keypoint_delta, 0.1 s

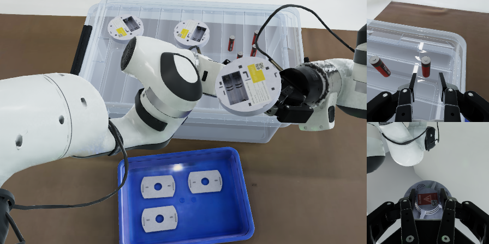R 97 456 305, -76 -46 -47, 57 -11 -82, 46. L 168 699 483, 81 58 13, 16 0 -99, 36. Camera 910, -1 87 50, 100 1 0

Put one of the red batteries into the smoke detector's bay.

R500500500523496467477505533 L513509504500500496498500505
